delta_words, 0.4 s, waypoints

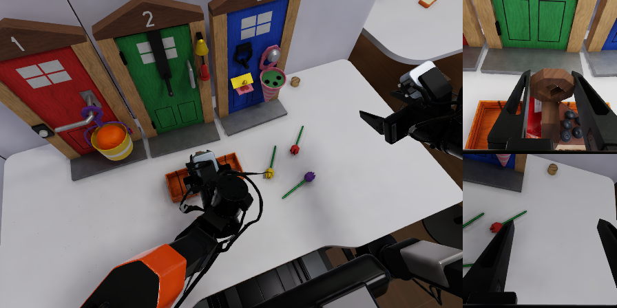R 297 403 336, -30 50 81, 85 -24 46, 71. L -74 540 293, -33 23 92, 94 -1 34, 38. Camera 677, 0 88 48, 100 0 0

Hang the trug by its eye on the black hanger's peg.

R open 1 L left 4 up 44 away 6 tipnear 1 close 38
